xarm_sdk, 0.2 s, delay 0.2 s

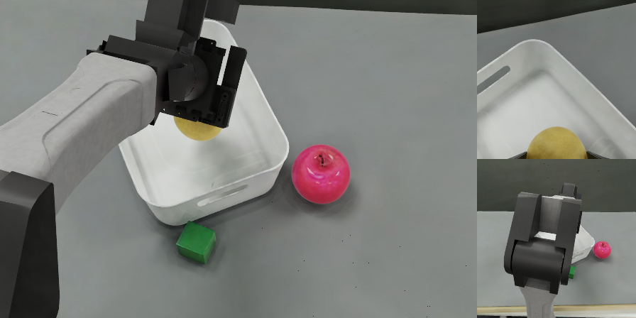R 241 358 97, 36 52 -78, 83 -56 0, 66. Camera 173 -79 717, 14 48 -86, 96 -28 0
arm.set_servo_cartesian([240.5, 358.3, 97.1, 179.7, -38.9, 55.8])
arm.set_gripper_position(753)

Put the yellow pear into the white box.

arm.set_servo_cartesian([249.5, 372.2, 70.1, 179.7, -42.5, 55.8])
arm.set_gripper_position(687)
